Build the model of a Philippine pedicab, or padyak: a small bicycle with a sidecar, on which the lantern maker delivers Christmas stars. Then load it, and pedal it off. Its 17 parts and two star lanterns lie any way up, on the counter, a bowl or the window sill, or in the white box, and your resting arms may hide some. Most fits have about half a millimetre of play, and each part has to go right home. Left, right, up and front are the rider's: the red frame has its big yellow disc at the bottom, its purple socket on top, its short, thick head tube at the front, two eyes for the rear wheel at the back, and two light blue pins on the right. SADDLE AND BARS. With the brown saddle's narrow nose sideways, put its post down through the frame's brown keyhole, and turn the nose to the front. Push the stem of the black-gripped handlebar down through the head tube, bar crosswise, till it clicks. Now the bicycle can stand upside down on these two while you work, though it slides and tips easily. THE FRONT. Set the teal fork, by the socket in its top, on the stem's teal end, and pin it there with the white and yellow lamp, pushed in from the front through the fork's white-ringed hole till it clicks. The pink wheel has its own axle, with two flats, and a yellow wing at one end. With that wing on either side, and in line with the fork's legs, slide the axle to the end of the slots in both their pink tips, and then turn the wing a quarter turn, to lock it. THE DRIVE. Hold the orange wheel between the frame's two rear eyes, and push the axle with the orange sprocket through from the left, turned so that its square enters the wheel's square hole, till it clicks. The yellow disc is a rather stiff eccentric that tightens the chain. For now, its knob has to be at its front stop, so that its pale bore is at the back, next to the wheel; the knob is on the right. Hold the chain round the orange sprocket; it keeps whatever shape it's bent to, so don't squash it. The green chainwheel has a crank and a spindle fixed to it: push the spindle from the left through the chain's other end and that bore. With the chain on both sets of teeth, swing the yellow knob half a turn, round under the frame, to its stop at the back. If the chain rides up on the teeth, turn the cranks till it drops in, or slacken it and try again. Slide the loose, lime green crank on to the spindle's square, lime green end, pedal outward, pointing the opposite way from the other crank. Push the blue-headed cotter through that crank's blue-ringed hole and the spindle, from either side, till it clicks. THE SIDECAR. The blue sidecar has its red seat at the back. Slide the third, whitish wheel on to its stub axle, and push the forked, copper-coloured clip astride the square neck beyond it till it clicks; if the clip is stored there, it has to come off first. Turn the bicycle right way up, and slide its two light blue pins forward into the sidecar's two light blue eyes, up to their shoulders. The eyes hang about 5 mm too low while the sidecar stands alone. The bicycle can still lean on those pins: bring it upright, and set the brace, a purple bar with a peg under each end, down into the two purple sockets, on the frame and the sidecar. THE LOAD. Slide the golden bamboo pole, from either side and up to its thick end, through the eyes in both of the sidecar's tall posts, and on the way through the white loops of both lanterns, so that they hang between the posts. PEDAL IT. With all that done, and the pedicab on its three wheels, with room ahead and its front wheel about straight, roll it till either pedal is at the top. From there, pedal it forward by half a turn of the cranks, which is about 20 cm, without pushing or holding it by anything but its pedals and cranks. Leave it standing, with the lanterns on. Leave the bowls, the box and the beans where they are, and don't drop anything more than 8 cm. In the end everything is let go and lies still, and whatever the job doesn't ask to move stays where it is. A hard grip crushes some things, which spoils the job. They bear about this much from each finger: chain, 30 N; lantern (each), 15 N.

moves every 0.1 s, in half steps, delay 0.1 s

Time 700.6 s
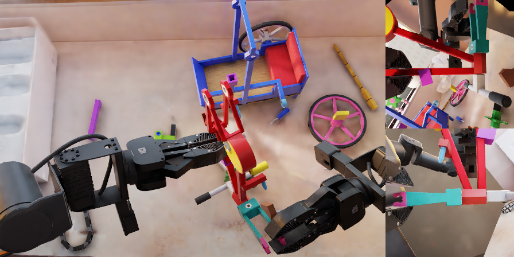C571 R523680261412495454524581446032e600624261 L504671301592527529460557572012e382638229

R556512541515490496500e484472528
R546520543536472489505e475452545
R549538540554456480505
R541532549559454483500
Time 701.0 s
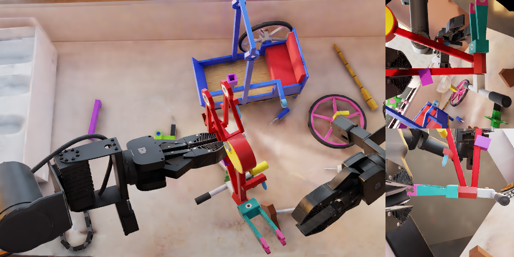C571 R535687269423516439539588473035e598618265 L504671301592527529460557572012e382638229

R542532545559456483500
R542534545559456483500
R541534547557454484500e503448509
R541532549557454484500e510452502
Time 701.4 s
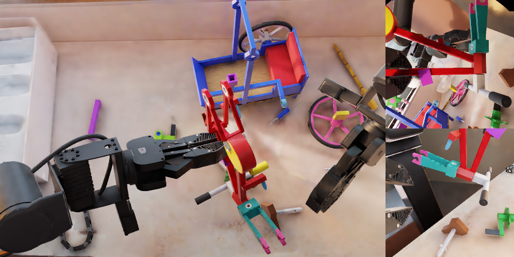C571 R544695277446549432550584521037e597609269 L504671301592527529460557572012e382638229

R546534545557454482500
R544532545559456483500
R540532545559454485500
R540530543557454484500
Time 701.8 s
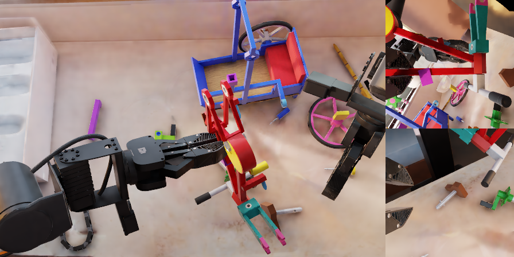C571 R556704289480585452543552574037e602601266 L504671301592527529460557572012e382638229

R540534541555456482500
R543534539555456482500
R541536537555454482500
R531546521538466488500
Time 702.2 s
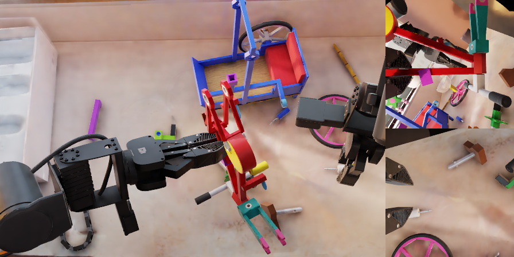C571 R564711299502599486521513597037e607599262 L504671301592527529460557572012e382638229

R521558507523478493500
R514540500511490496500e508526489
R506516489e503516494
R496502497
